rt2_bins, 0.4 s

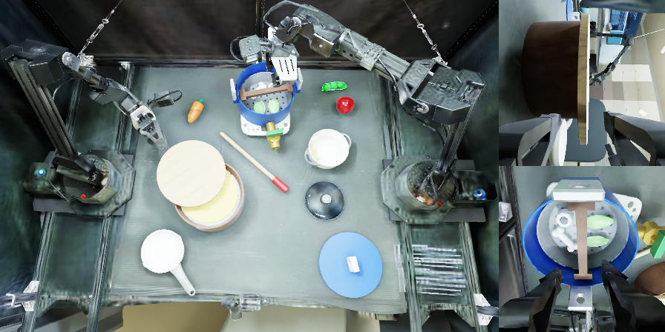R 275 -39 169, -4 26 -97, -98 -20 -2, 44. L 87 262 93, -71 -70 -6, -5 -4 100, 39. Camera -211 12 924, 29 1 -96, 2 -100 0

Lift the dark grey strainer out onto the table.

0 129 129 124 128 128 127 77 131 131 128 128 128 128 92
